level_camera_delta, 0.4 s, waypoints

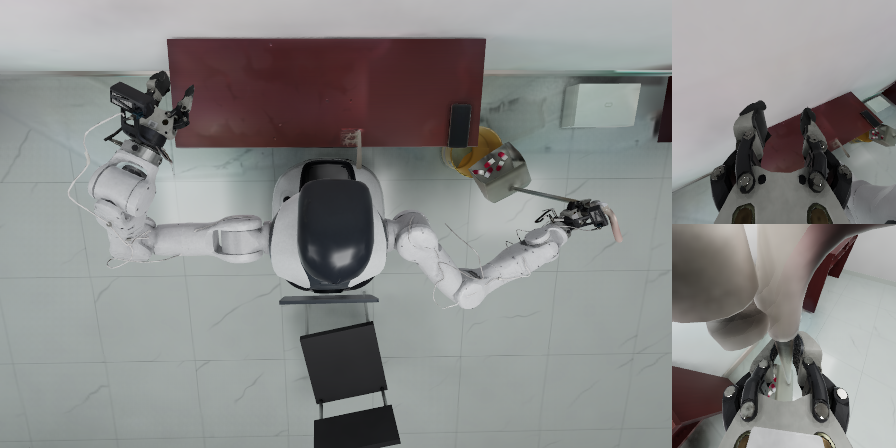R 908 1257 -199, 79 28 54, 56 1 -83, 21. L -311 823 123, 40 31 86, 91 0 -42, 44. Camera 1512, 2 98 -21, 100 -2 0

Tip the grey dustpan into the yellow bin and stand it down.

R493498510499499499479 L500500500500501500499
